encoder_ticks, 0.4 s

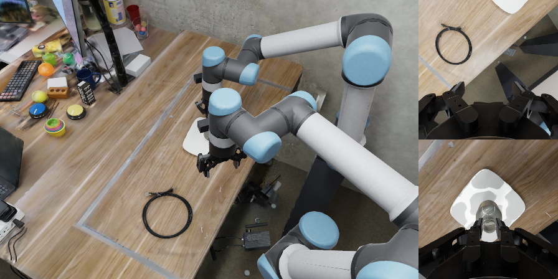R joints -175 -80 108 -118 -90 47, 508 -69 168, 1 0 -100, -67 -74 0, 23. L joints -204 -117 116 -88 -91 19, 322 247 317, -1 -1 -100, -68 -73 1, 85. Camera 112 772 1162, 27 -56 -78, -90 -44 1
56,1137,3272,710,1022,2586,23,-278,713,3367,1045,1015,2259,85

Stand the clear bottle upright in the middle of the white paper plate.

56,1144,3277,701,1023,2585,0,-278,713,3367,1045,1015,2259,85
